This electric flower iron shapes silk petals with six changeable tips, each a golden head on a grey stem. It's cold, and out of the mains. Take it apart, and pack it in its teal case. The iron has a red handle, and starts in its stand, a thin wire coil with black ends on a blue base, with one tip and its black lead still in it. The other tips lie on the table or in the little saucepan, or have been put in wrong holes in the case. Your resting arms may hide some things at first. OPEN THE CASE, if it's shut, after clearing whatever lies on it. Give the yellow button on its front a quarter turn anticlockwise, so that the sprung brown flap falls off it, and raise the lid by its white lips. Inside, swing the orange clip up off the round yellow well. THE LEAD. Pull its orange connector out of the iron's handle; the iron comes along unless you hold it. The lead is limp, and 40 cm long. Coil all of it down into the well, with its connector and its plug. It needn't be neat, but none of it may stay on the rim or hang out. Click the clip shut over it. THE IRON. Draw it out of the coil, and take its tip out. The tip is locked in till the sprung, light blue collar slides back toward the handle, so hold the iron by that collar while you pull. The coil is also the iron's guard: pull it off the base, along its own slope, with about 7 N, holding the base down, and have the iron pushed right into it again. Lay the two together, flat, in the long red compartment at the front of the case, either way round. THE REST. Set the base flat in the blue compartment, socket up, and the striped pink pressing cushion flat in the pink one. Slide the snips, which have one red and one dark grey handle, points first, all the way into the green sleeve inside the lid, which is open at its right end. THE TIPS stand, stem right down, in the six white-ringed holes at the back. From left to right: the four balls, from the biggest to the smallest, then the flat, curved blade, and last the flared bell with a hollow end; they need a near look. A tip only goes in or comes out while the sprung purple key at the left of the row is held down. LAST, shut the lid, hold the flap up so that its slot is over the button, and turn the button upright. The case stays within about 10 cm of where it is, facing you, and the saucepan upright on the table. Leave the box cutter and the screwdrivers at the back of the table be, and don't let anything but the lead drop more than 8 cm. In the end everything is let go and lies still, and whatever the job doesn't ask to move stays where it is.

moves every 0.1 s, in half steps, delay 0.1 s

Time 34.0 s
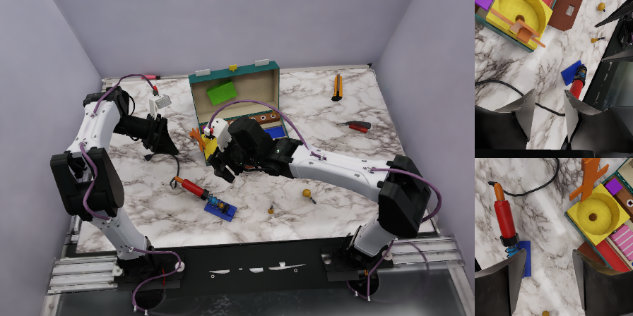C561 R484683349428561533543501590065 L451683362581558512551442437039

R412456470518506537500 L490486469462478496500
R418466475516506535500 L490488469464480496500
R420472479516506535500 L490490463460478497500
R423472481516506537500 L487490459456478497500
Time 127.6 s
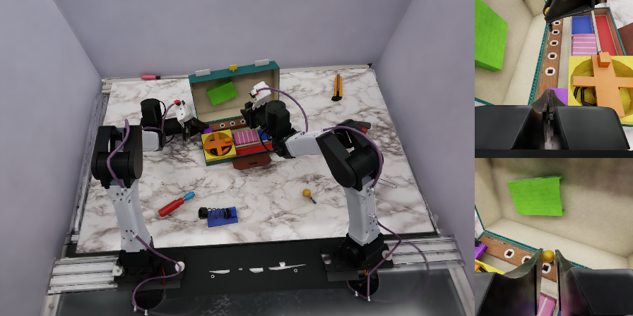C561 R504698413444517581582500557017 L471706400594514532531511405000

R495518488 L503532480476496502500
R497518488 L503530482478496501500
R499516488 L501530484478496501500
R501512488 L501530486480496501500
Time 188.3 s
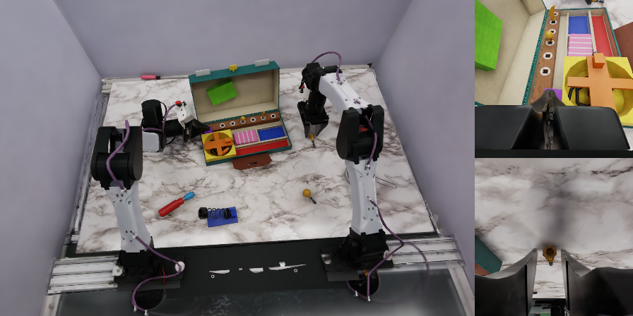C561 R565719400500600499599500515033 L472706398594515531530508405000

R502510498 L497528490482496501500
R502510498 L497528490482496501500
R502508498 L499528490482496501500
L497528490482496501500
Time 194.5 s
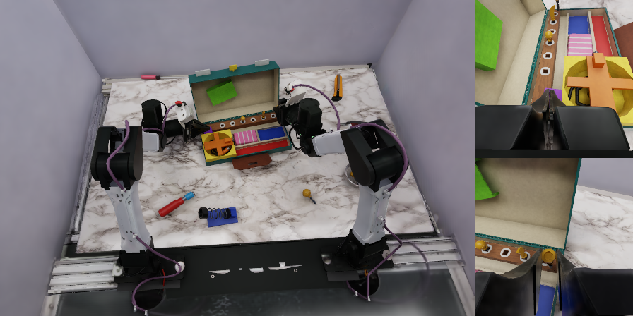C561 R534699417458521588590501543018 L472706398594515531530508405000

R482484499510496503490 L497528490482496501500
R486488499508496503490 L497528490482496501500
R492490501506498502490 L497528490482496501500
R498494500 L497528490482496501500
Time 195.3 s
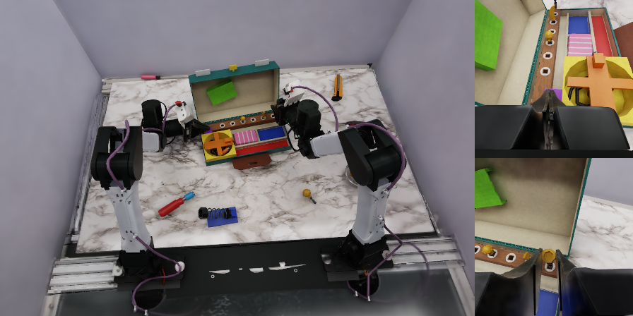C561 R532697417456515589590500544018 L472706398594515531530508405000

R498504500 L497528490482496501500
R496504500 L497528490482496501500
R494506500 L497528490482496501500
R494506500 L497528490482496501500
R496510502 L497528490482496501500
R498512502 L497528490482496501500
R498514504 L499528490482496501500
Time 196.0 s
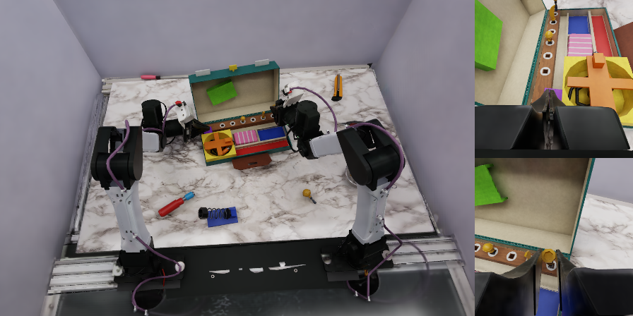C561 R531699417456516588589500545018 L472706398594515531530508405000

R498514504 L497528490482496501500
R500514504 L497528490482496501500
R500516502 L497528490482496501500
R500522500 L499528490482496501500
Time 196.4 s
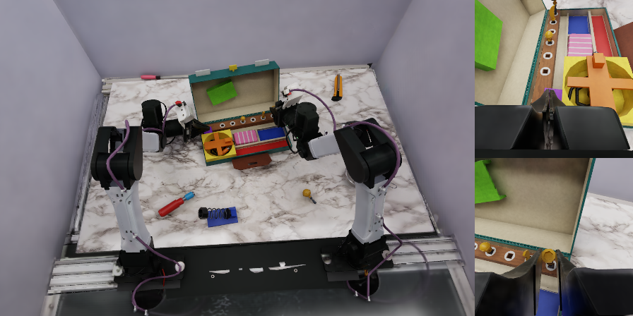C561 R531700418456515588589500545018 L472706398594515531530508405000

R500526498 L497528490482496501500
R502524498 L497528490482496501500
R502518498 L497528490482496501500
R502512498 L497528490482496501500
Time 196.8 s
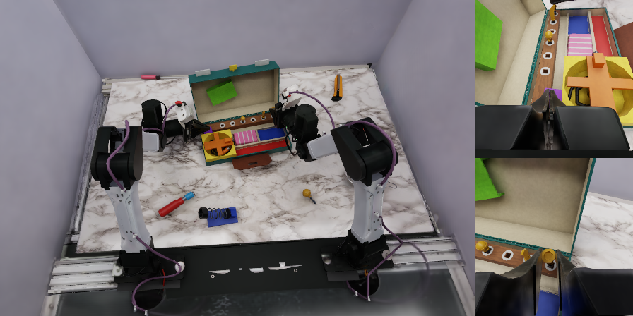C561 R531702418456514589589500545018 L472706398594515531530508405000

R502510498 L499528490482496501500
R502510498 L497528490482496501500
R502510498 L497528490482496501500
R502510498 L497528490482496501500
R502510498 L497528490482496501500
R502508498 L497528490482496501500
R502508498 L497528490482496501500
R502508498 L497528490482496501500
R502508498 L497528490482496501500
R500508498 L497528490482496501500
R502508498 L497528490482496501500
R502508498 L497528490482496501500
R502508498 L497528490482496501500
R502506498 L497528490482496501500
R502506498 L499528490482496501500
R500510500 L497528490482496501500
R500514500 L497528490482496501500
R500518502 L497528490482496501500
R500518504 L497528490482496501500
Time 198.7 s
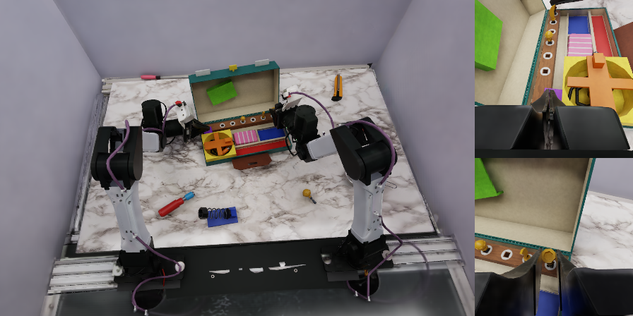C561 R531703418456514589590500544019 L472706398594515531530508405000

R500514504 L497528490482496501500
R500508504 L497528490482496501500
R500504502498498500514 L497528490482496501500
R500502502498498500508 L497528490482496501500
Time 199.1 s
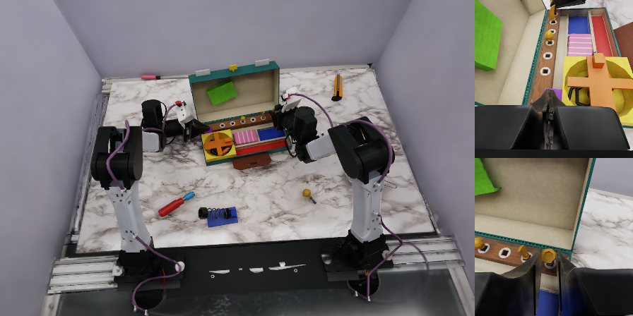C561 R531705418456515589590500544019 L472706398594515531530508405000

R500502502498498500507 L497528490482496501500
R498488506 L497528490482496501500
R499472508508498503500 L497528490482496501500
R497468510510500505500 L497528490482496501500
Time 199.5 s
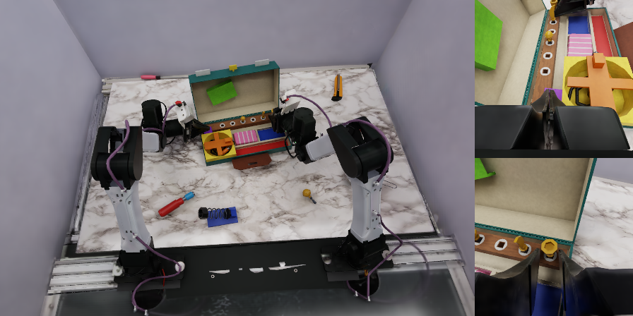C561 R531710417457521588590500544026 L472706398594515531530508405000

R497468510510500503500 L497528490482496501500
R507482484498496500500 L497528490482496501500
R517494457486494495500 L497528490482496501500
R517496455486494495500 L497528490482496501500
R532484444475496492500 L497528490482496501500
R546478441467498488500 L497528490482496501500
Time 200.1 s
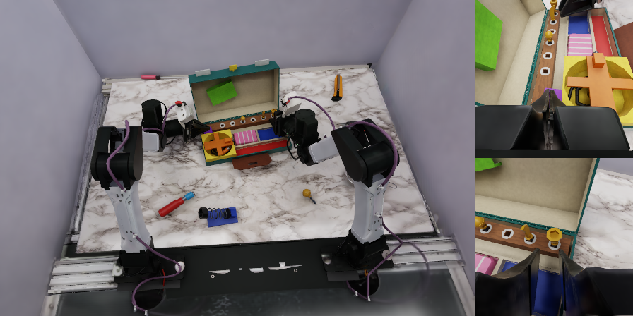C561 R532709412454525585588501547026 L472706398594515531530508405000

R550484441465498488500 L497528490482496501500
R558480436463498486500 L497528490482496501500
R560492430461496484500 L497528490482496501500
R561510424457494483500 L497528490482496501500
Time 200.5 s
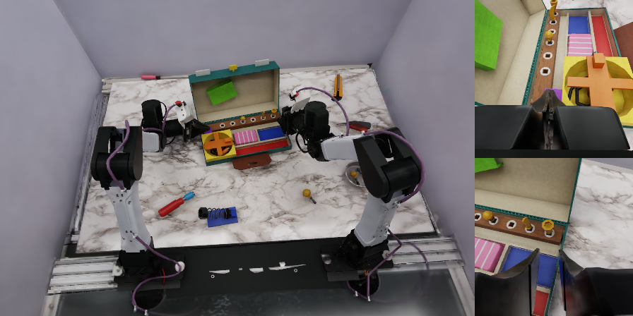C561 R538702406455536582588504547026 L472706398594515531530508405000

R565514416455494483508 L497528490482496501500
R566518410453492483508 L497528490482496501500
R562520412453492485506 L499528490482496501500
R562518410453492485500 L497528490482496501500
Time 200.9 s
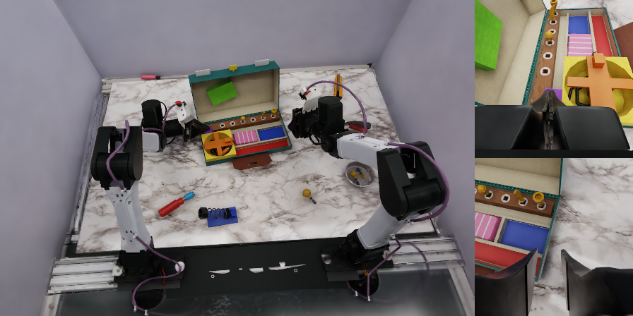C561 R548700397457552574588507546033 L472706398594515531530508405000

R562512410455490485500 L497528490482496501500
R557504418459490485500 L497528490482496501500
R561494420461490486500 L497528490482496501500
R563490420461490486500 L497528490482496501500
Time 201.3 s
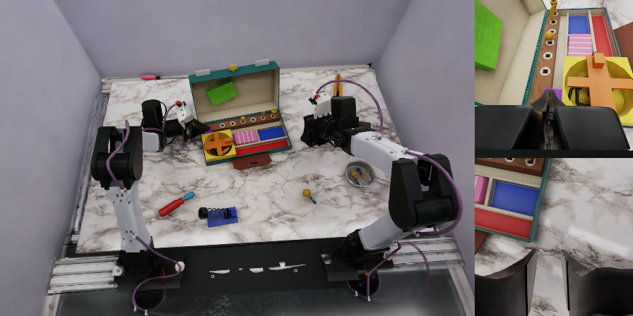C561 R558702387460568561588510546033 L472706398594515531530508405000

R557492424463492488500 L497528490482496501500
R561490422463492488500 L497528490482496501500
R563490420463492486500 L497528490482496501500
R557488426465492488500 L497528490482496501500
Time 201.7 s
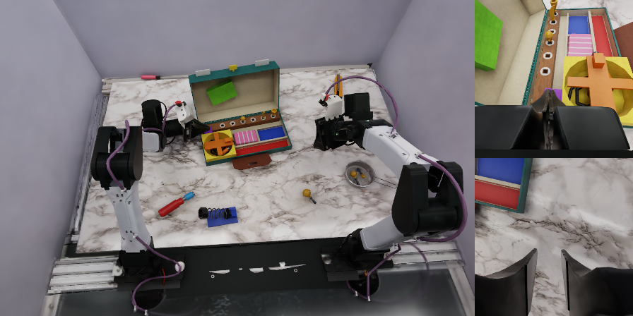C561 R568701379464579549589512545033 L472706398594515531530508405000

R563488428465492488500 L497528490482496501500
R567490425465492486500 L497528490482496501500
R560494432467492488500 L499528490482496501500
R562506432465494486500 L497528490482496501500
